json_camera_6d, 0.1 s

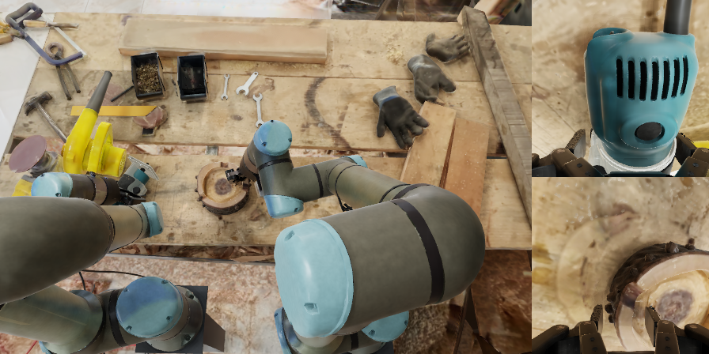R -59 5 1053, -25 28 93, -92 23 -32, 47. L -383 41 1060, 16 4 99, -88 -45 16, 88. Camera 991, 0 -46 -89
{"right": {"position": [-0.059, 0.005, 1.053], "rotation": [0.305, 0.932, -0.195, -0.918, 0.233, -0.320], "gripper": 0.047}, "left": {"position": [-0.383, 0.041, 1.060], "rotation": [-0.450, 0.892, 0.040, -0.878, -0.451, 0.161], "gripper": 0.088}}

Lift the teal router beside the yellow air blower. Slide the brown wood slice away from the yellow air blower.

{"right": {"position": [-0.059, 0.006, 1.054], "rotation": [0.305, 0.932, -0.197, -0.918, 0.232, -0.321], "gripper": 0.042}, "left": {"position": [-0.383, 0.040, 1.061], "rotation": [-0.445, 0.894, 0.040, -0.879, -0.445, 0.171], "gripper": 0.083}}
